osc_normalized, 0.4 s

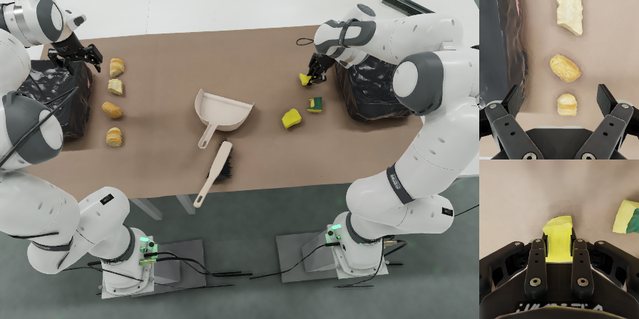R 598 -324 29, 0 31 -95, -100 -1 -1, 28. L 548 495 202, 0 0 -100, 7 -100 0, 86. Camera -167 13 974, 41 -2 -91, -7 -100 0

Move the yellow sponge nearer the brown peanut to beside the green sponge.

[-0.002, 0.001, -0.001, 0.000, 0.000, 0.000, 0.90, 0.000, 0.000, 0.000, 0.000, 0.000, 0.000, -0.97]
